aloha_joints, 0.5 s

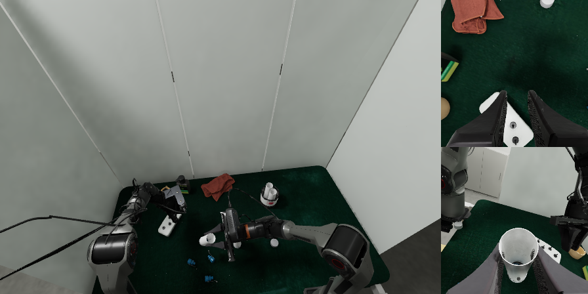R joints 41 99 -44 -67 -53 19, 196 80 225, -1 97 -25, 95 9 31, 31. L joints -1 106 -71 -33 54 88, 373 206 144, 18 -43 -89, -93 -36 -1, 25. Camera -80 37 975, 70 -4 -71, -8 -100 -3
[-0.017, 1.847, -1.242, -0.582, 0.947, 1.537, 0.25, 0.721, 1.728, -0.774, -1.174, -0.923, 0.339, 0.31]

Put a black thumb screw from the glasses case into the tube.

[0.019, 1.973, -1.341, -0.474, 0.936, 1.452, 0.24, 0.721, 1.728, -0.774, -1.174, -0.923, 0.339, 0.00]
